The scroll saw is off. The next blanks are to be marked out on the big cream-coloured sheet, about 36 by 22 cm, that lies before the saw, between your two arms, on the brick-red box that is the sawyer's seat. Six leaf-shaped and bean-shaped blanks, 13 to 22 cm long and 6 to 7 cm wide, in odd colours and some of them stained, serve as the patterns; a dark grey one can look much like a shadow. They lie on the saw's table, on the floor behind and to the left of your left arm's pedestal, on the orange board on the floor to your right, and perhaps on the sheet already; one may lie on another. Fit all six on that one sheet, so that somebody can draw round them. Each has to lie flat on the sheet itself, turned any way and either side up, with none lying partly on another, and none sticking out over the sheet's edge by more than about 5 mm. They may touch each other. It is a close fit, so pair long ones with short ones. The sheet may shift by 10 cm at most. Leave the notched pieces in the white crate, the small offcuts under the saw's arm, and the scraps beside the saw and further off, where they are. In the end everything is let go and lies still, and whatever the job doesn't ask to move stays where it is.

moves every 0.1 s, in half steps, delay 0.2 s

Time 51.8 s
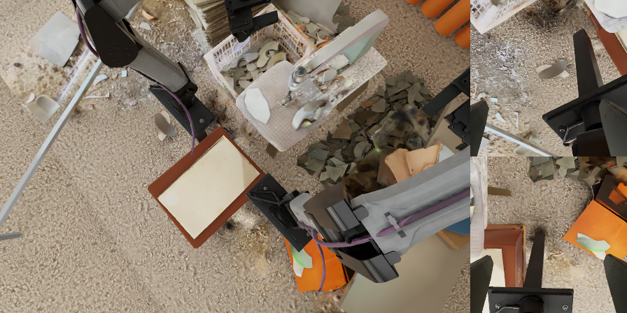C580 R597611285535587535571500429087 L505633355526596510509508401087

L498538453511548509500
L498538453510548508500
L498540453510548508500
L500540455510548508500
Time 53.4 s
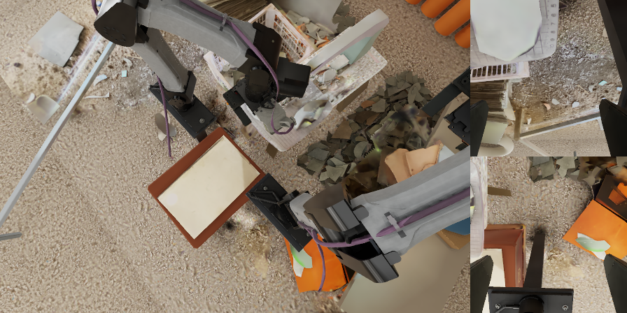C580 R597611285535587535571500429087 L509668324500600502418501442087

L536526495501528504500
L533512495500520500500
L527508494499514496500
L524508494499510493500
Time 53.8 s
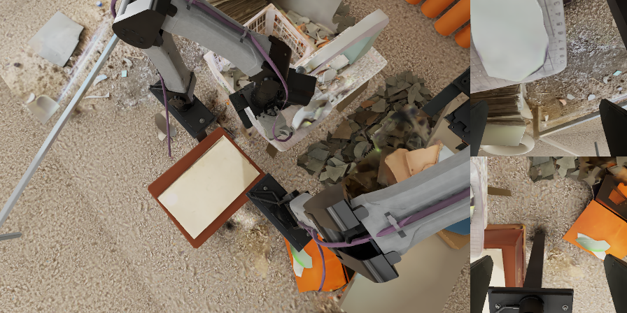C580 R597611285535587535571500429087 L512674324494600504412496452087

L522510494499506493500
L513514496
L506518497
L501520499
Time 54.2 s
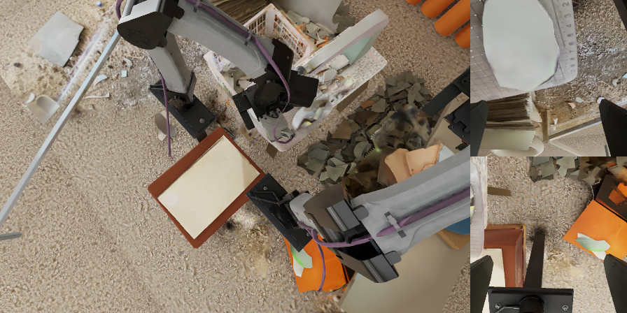C580 R597611285535587535571500429087 L515676324496600503411498455087

L501518499
L501510499
L504506499
L506502497
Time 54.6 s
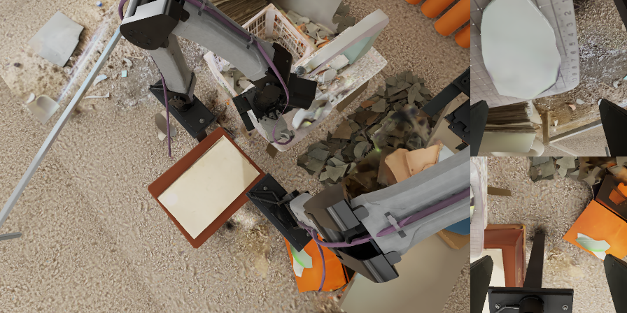C580 R597611285535587535571500429087 L515679324496600503411498455087

L506502497
L506502497
L506502497
L504502499
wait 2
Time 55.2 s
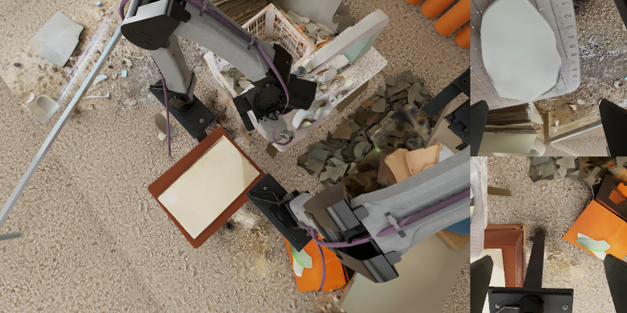C580 R597611285535587535571500429087 L515679324496600503410498456087

hold
hold
L510516505
L516530509
L516536512501502501500
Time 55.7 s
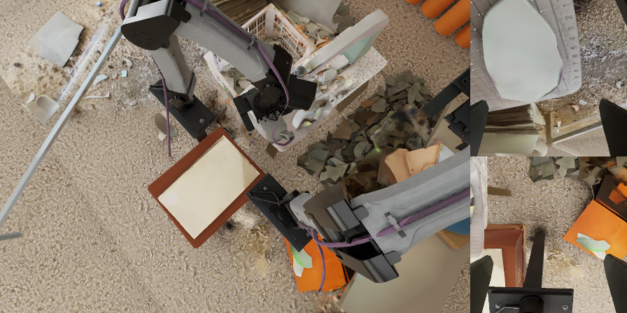C580 R597611285535587535571500429087 L516680323497600503410498457087

L511530515
L509522516
L506514516
L501512513
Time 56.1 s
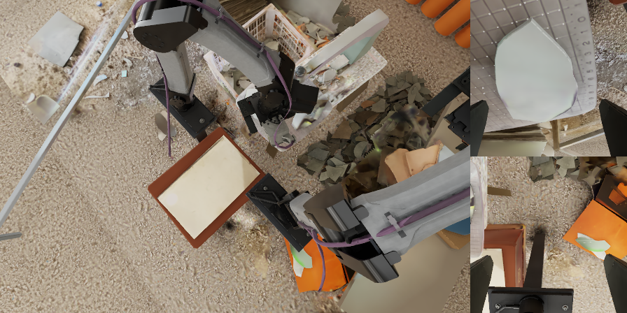C580 R597611285535587535571500429087 L519685323497600503409499459087

L499514511
L498516510
L497516511
L497516511
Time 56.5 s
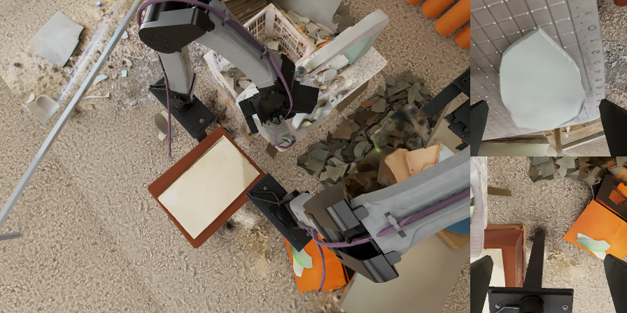C580 R597611285535587535571500429087 L520687324497600503408499460087

L498514510
L497508511
L498504510
L498502510
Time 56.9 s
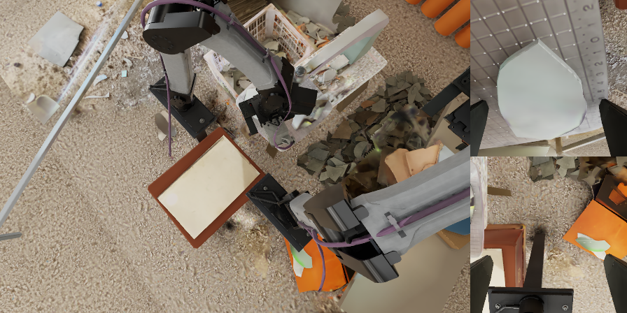C580 R597611285535587535571500429087 L520690324497600503408498460087

L498502510
L498502510
L498502510
L497502508
L497502505
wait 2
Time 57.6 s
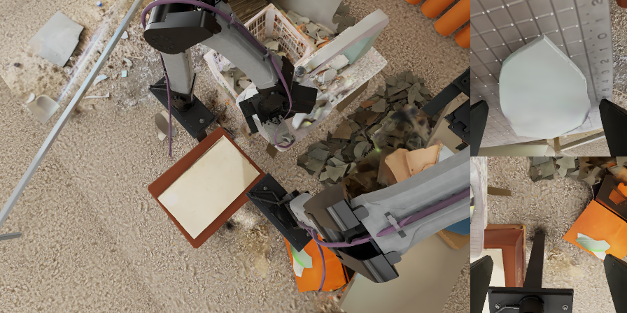C580 R597611285535587535571500429087 L520690325497600504409499459087

hold
L499500501500500500460
L500498500500500500460
L500498497500500500460
L502498496500500500460
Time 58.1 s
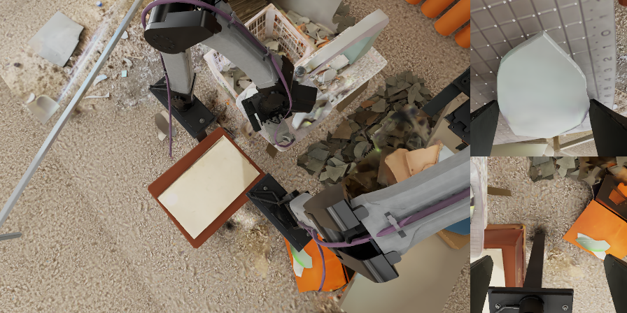C580 R597611285535587535571500429087 L520690326497600505409499458068

L502498496499500499460
L502498496499500499460
R492516510499500501500 L502482496
R488530519497500503500 L502464496
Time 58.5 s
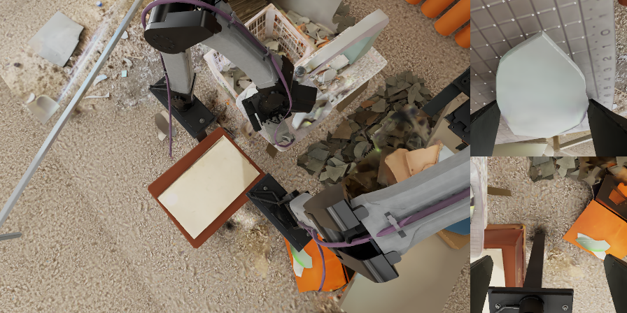C580 R597611285535587535571500429087 L520690326497600505409499458067

R477544529496500504500 L491458475499514499490
R470546532497502503500 L488454451498526491490
R464550532497504500500 L487454431496540487490
R461552532497506500500 L470460425498546491490
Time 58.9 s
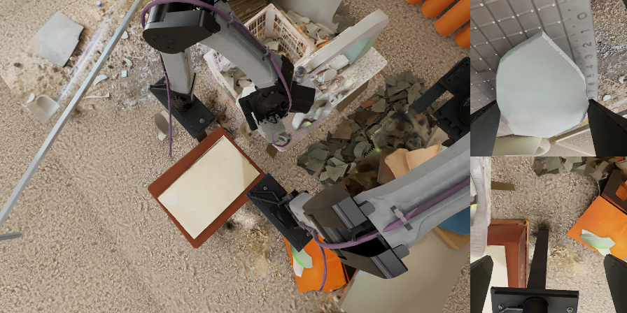C580 R595619289530589534572502431087 L516688325492600506408495460067

R471532518499506499500 L472472447499534496490
R474534518499508499500 L470480449497534497490
R473540524497508497500 L465482443496538496490
R472530520 L470482452497534497490
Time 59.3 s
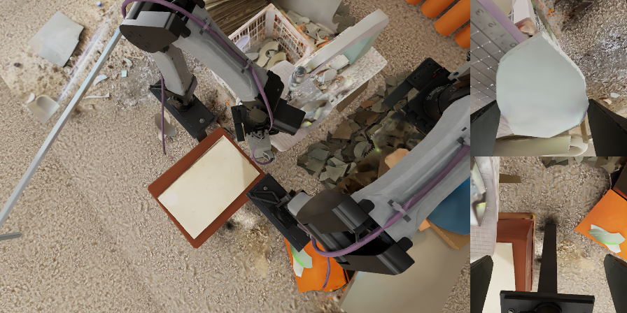C580 R590629294527591531572502431087 L512684315495600506402497480067

R473536521499506499500 L469484450496536496490
R476542527500506497500 L465488446496540496490
R476534519 L469488453496534496490
R472536520497506500500 L471494453496534496490
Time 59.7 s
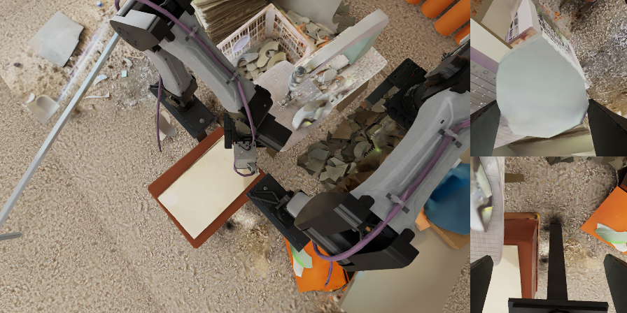C580 R586637299526592529571502430087 L506684308496600507400496499067

R473542527499506499500 L469500450495538497490
R476536521 L471500459496532498490
R476544521496506498500 L477510459495534497490
R474552528496506498500 L478524455492540497490
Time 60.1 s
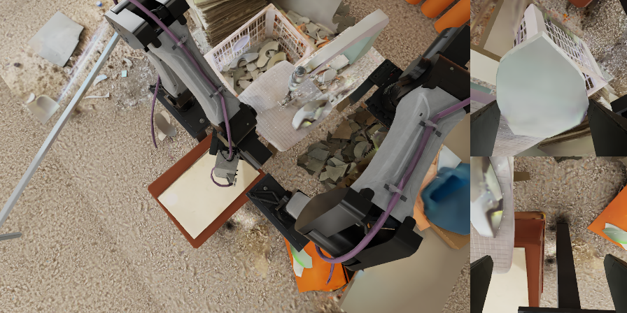C580 R581645303525593528571502430087 L500685301496600509402494519067

R476546521494504500500 L479520465494534500490
R475554520493506501500 L478532469497536503490
R476556527494506500500 L478544466496542501490
R478548523494504500500 L479536473497536503490
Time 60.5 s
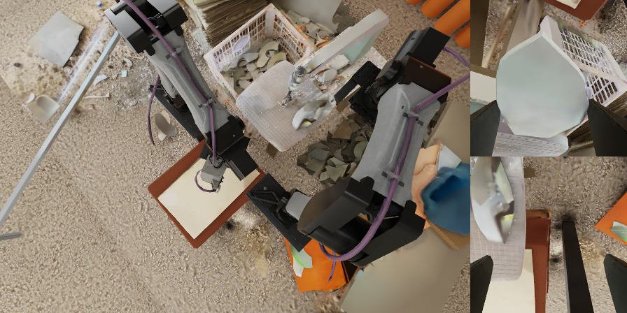C580 R577653307524593526571502429087 L497689296499600507407497536067

R476552521493504501500 L476540476498538504490
R473556527494506500500 L479548468497542503490
R476546521494504500500 L477540475498536504490
R475548517494504500500 L475538482498536504490
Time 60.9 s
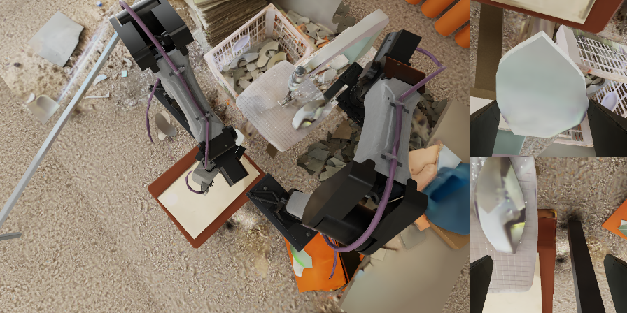C580 R573662311523594524570502429087 L494697292500600505415497552067

R479544519499504499500 L481536476496536501490
R478544520496504498500 L479538476497536503490
R482536510494504500500 L481528485500528503490
R493528507 L484522485498526504490
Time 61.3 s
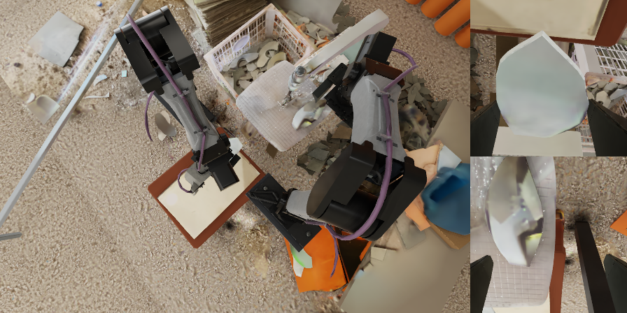C580 R569670315521595523570502428087 L491704289500600504425497566067

R499522501 L485520484497524503490
R500522500 L485520484497522503490
R499520499 L484518485497520503490
R500518500 L487516485497518503490
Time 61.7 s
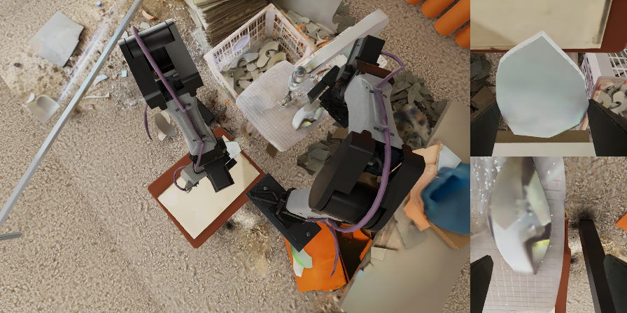C580 R567674316520595522569502427087 L490709288500600505433496574067

R500518500 L487514485497518503490
R500518500 L487514485497518503490
R500516500 L487512485497516503490
R500512500 L489508488499512501490
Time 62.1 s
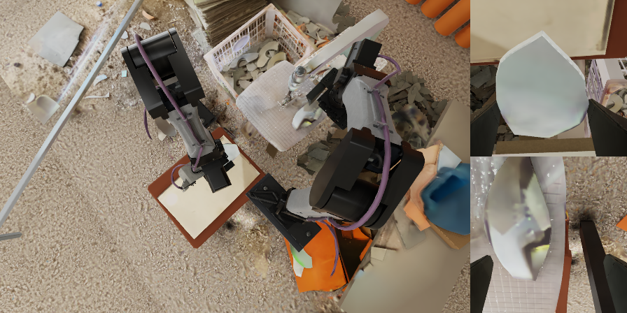C580 R567677316520595522568502427087 L489712287499600504438496578067

R500508500 L491502490499508501490
R500504500 L492500488497506500490
L493498490496506501490
L493498490497506500490
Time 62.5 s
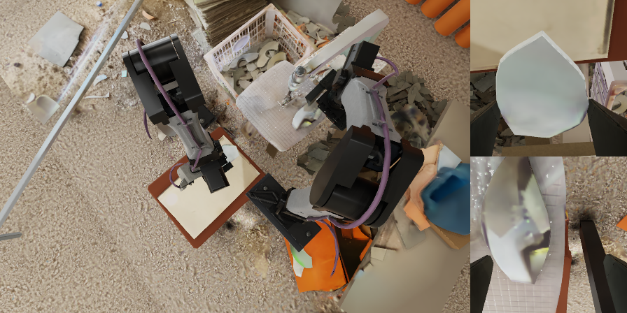C580 R567678316520596521568502427087 L488713287499600504441496581067

L495498488499506501490
L495498488
L499498490
L500498492
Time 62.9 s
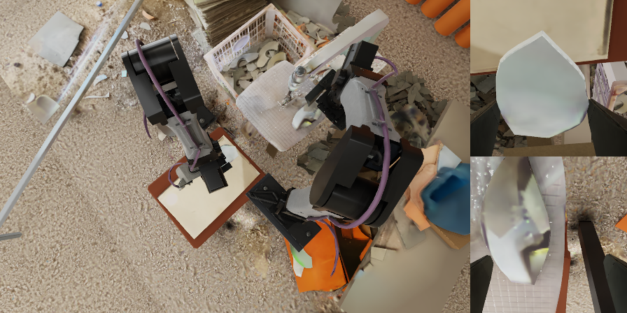C580 R567678316521595521569501427087 L487713287499600504443496582067

L502496493
L502496493
L503496492
L503498492
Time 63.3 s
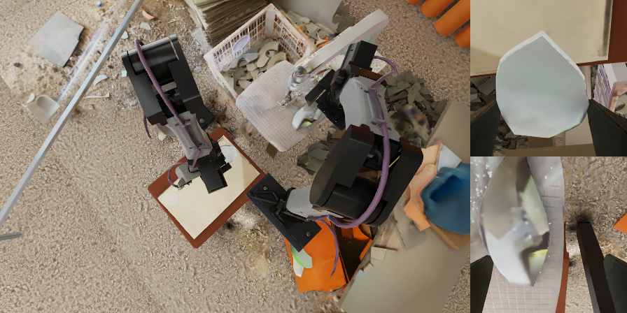C580 R567678316522595521568500427087 L487713287499600504443496582067

L503498492
hold
hold
hold
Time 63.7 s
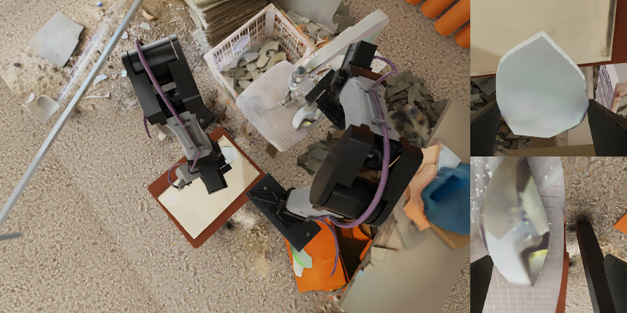C580 R567678316522595521568500427087 L487713286499600503443497582067

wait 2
L498514507501506501490
L498528513504514504490
L494550527508524509490
L489566539514534512490
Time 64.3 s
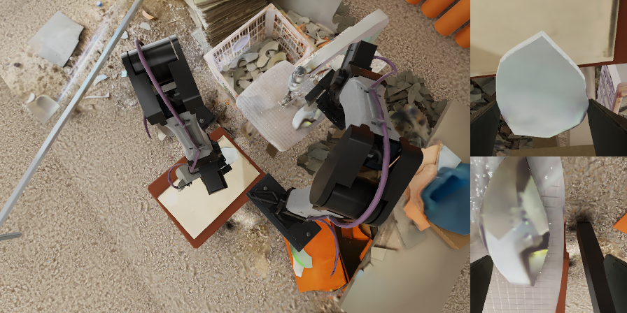C580 R567678316522595521568500427087 L487714285499600503445497583067

L487574549516538515490
L486572556518538514490
L489550548514530512490
L488540546512526511490
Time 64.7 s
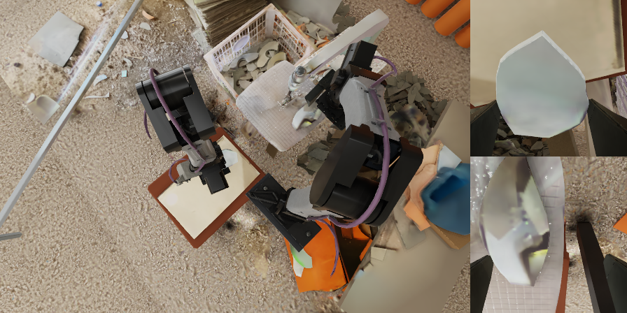C580 R567678316522595521568500427087 L487724287495600507459492591067

L489536542511522509490
L488536546511518509490
L489530545511516509490
L491524541510512508490
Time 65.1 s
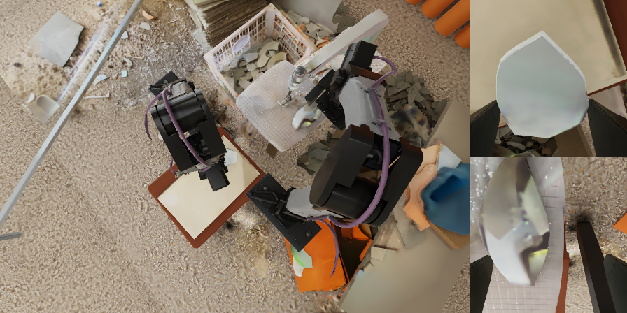C580 R567678316522595521568500427087 L485731290492599512473486595067

L491518535508508506490
L491516532507504505490
L491516532505500503490
L490516533507498502490
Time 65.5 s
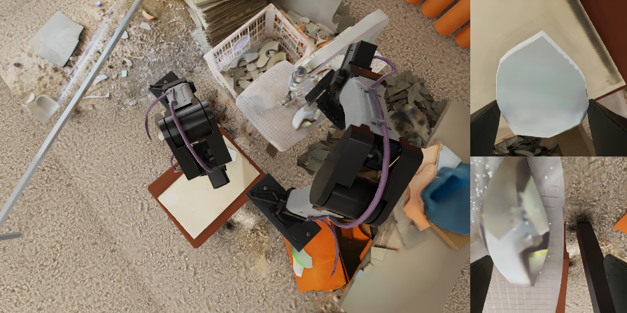C580 R567678316522595521568500427087 L485734292491598515481483597067

L488514535508498503490
L488512535508498503490
L491508532507498502490
L491506529505498503490
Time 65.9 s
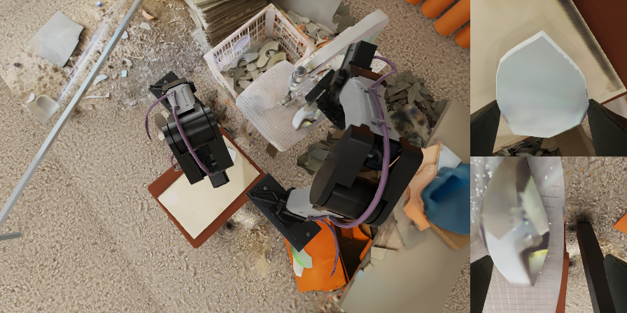C580 R567678316522595521568500427087 L484736293491598516481483597067

L493504528505498503490
L493502525505498503490
L493502525505496503490
L493502528505496503490
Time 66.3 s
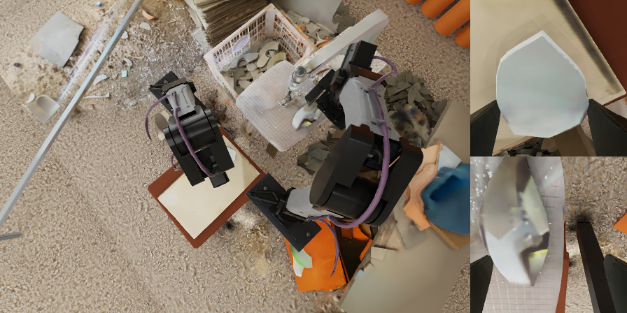C580 R567678316522595520568500427087 L484737294490598516482483597067

L493502522504498502490
L495502518
L497500508
hold
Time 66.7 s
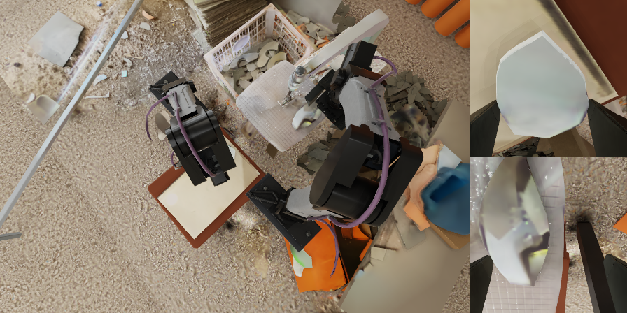C580 R567678316522595520568500427087 L484737296490598517481481596067

hold
hold
R484522515500498500500 L501498499500500500514
R467544529501496499500 L503498497500500500507
R462550526 L502498496499500499505
